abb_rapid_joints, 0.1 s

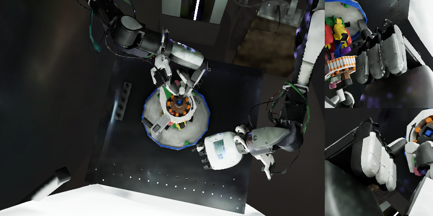R joints 4 -64 57 -126 43 1, 427 12 221, 48 14 -87, 27 -96 0, 14, tips 20 91 71, 20 52 75, 16 74 8, 35 72 0, 52 73 -14. L joints -1 -86 125 -52 66 133, 539 153 150, -53 -23 -81, 62 -77 -18, 90, tips 29 -128 71, 26 -12 75, 20 -72 11, 36 -69 -3, 50 -67 -14. Camera 735 22 1182, -25 -5 -97, -22 98 0
T_ROB_R: MoveAbsJ [3.7,-64.4,56.7,-125.7,43.3,1.4], vmax, fine, tool0;
T_ROB_R: g_MoveTo 13.7;
T_ROB_R: Set_thumb [20.0,91.3,71.1];
T_ROB_R: Set_index [20.2,52.2,75.1];
T_ROB_R: Set_middle [15.9,74.3,8.5];
T_ROB_R: Set_ring [35.2,72.4,-0.3];
T_ROB_R: Set_little [51.5,73.1,-14.1];
T_ROB_L: MoveAbsJ [-1.1,-85.7,124.7,-52.0,66.0,132.7], vmax, fine, tool0;
T_ROB_L: g_MoveTo 89.8;
T_ROB_L: Set_thumb [29.3,-127.6,71.0];
T_ROB_L: Set_index [26.3,-11.9,74.5];
T_ROB_L: Set_middle [20.5,-71.8,11.4];
T_ROB_L: Set_ring [35.6,-69.5,-3.0];
T_ROB_L: Set_little [50.0,-67.5,-14.5];

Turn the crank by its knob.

T_ROB_R: MoveAbsJ [3.6,-65.8,57.1,-126.2,42.8,2.0], vmax, fine, tool0;
T_ROB_R: g_MoveTo 0.0;
T_ROB_R: Set_thumb [20.0,91.4,71.2];
T_ROB_R: Set_ring [35.2,72.4,-0.4];
T_ROB_L: g_MoveTo 95.0;
T_ROB_L: Set_thumb [29.2,-126.9,71.2];
T_ROB_L: Set_middle [20.5,-71.8,11.5];
